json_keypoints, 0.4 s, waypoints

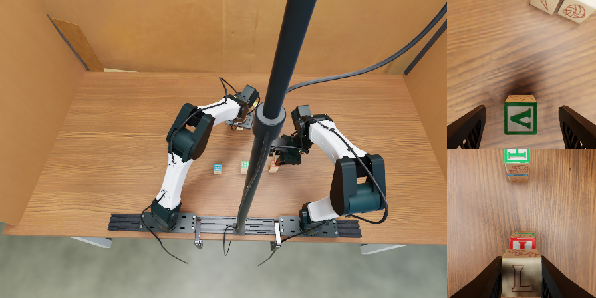R 226 -148 100, -1 38 -93, 100 1 -1, 30. L 434 -13 39, 40 -8 -91, -22 -97 -1, 66. Camera -196 30 930, 49 3 -87, 3 -100 -1
{"right": {"points": [227.7, -193.6, 210.6, 201.3, -148.4, 99.7, 251.2, -147.9, 99.3]}, "left": {"points": [385.7, -3.2, 147.9, 424.4, -55.3, 38.2, 443.6, 28.7, 38.9]}}

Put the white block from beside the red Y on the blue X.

{"right": {"points": [228.8, -188.1, 197.4, 216.4, -142.8, 86.5, 236.4, -142.7, 86.1]}, "left": {"points": [384.4, -2.5, 132.2, 422.1, -54.1, 21.9, 441.3, 29.8, 22.8]}}
